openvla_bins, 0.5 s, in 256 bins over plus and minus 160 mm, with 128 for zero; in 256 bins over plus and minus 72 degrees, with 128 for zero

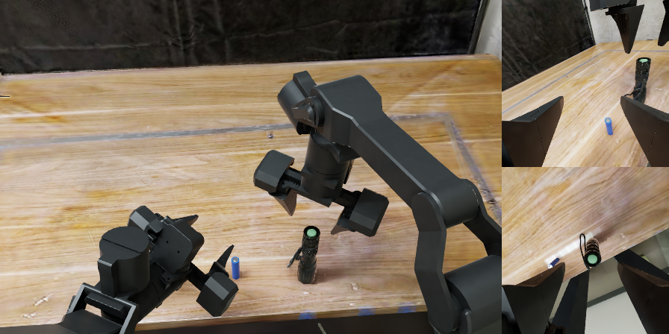R 95 80 776, -3 63 78, 88 38 -27, 65. L -62 105 775, 55 -40 73, 76 59 -25, 69. Camera 768, 0 -71 -71

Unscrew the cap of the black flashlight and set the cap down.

129 124 122 131 127 129 192 128 128 128 128 128 128 208
